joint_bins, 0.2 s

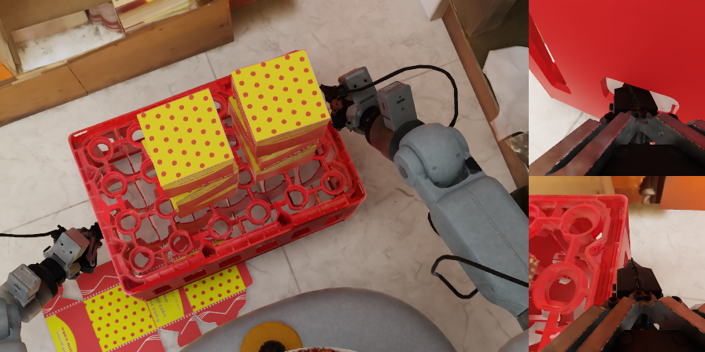R joints -69 65 23 92 28 -29 -5, 496 -249 193, 72 22 -66, 17 -98 -14, 0. L joints 50 -65 -14 -43 -4 -30 53, 435 179 90, 43 -77 -47, -89 -46 -6, 0. Camera 145 -1 1365, 20 -8 -98, -36 -93 0

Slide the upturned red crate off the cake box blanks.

128 128 128 128 128 128 128 0 128 128 128 127 128 128 128 0
